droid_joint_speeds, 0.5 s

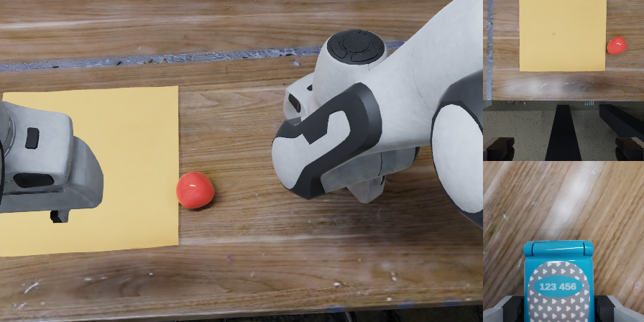R joints 8 31 4 -129 -4 159 -61, 514 -137 28, -2 1 -100, 86 51 -1, 50. L joints 1 -38 -1 -159 -1 120 46, 325 248 302, -2 0 -100, -1 -100 0, 78. Camera 28 31 906, 50 -3 -87, -7 -100 0

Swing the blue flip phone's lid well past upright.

[-0.35, 0.00, 0.29, 0.07, 0.25, -0.19, -0.30, 0.45, -0.01, 0.42, 0.11, 0.33, -0.23, -0.16, -0.02, 0.00]
